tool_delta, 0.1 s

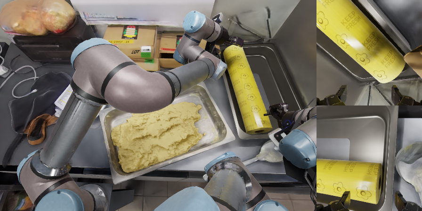R 417 631 214, -2 96 27, 9 27 -96, 77. L 353 607 624, 78 58 24, -56 45 70, 76. Camera 769, -2 90 44, 100 3 0

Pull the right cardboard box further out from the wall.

R497509499497500498495 L507507485497494490499
